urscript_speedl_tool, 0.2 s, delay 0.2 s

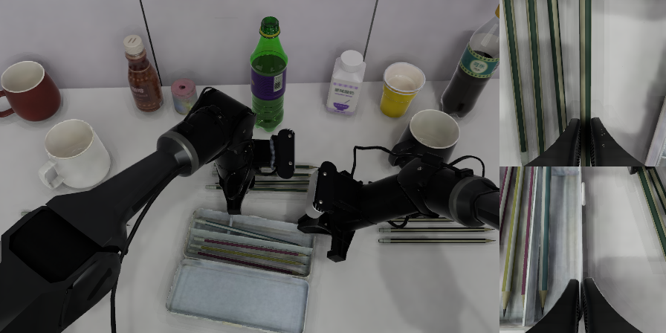R 82 684 334, -65 75 12, 19 1 98, 2. L -22 680 405, 7 99 13, -4 14 -99, 6. Camera 713, -1 84 55, 100 1 0

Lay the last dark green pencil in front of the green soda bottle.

speedl(in_tool([0.000, 0.000, 0.000, 0.00, 0.00, 0.00]), a=5) # right
rq_move(255) # right
speedl(in_tool([-0.002, 0.004, 0.016, -0.05, -0.01, -0.02]), a=5) # left
rq_move(253) # left
